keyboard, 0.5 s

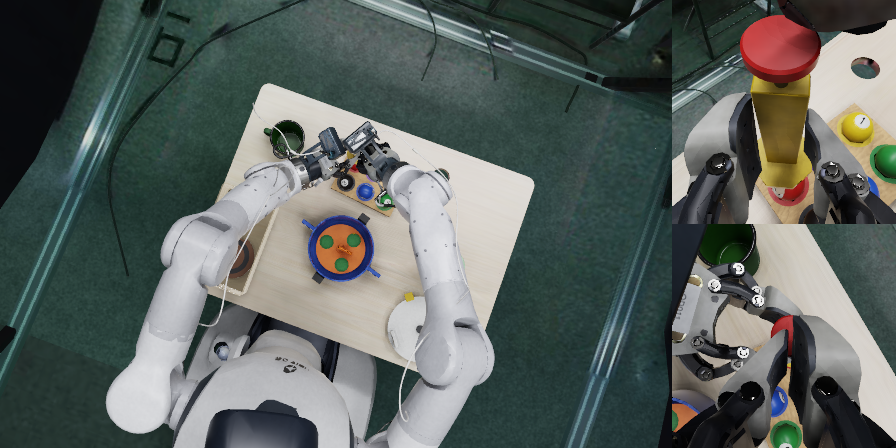R 56 1285 282, -49 65 58, 77 1 64, 0. L 50 1358 290, 86 29 42, 44 -2 -90, 25. Camera 1535, 0 100 8, 100 0 0

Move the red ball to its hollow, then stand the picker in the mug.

R> d29 r40 s34 L> a52 r37 w15 q7 x25
